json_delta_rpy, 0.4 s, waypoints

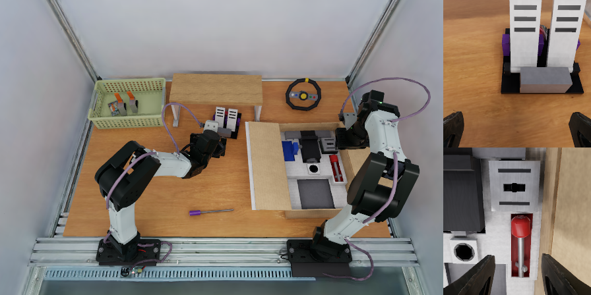R 319 -407 134, 16 1 -99, 2 -100 -1, 39. L 397 47 67, 82 -17 -55, -19 -98 1, 83. Camera -167 3 961, 50 0 -86, 0 -100 0

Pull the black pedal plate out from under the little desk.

{"right": {"position": {"x": -0.1, "y": 0.0, "z": -0.2}, "rotation": {"roll": 0.0, "pitch": 0.1, "yaw": 0.1}}, "left": {"position": {"x": -0.3, "y": -34.5, "z": -7.1}, "rotation": {"roll": 0.2, "pitch": -0.6, "yaw": 0.6}, "grip": 0.91}}
